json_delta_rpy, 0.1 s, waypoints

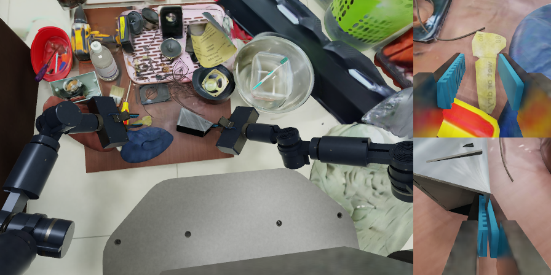R 425 -26 32, 33 59 -74, 83 -56 -7, 2. L 468 236 23, 21 -63 -74, -95 -30 -1, 31. Camera 179 112 974, 21 -12 -97, -10 -99 10

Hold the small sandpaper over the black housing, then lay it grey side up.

{"right": {"rotation": {"roll": -0.2, "pitch": 0.2, "yaw": -0.2}, "grip": 0.00}, "left": {"position": {"x": -1.0, "y": -0.2, "z": -2.9}, "rotation": {"roll": -0.2, "pitch": 0.0, "yaw": 0.0}, "grip": 0.33}}
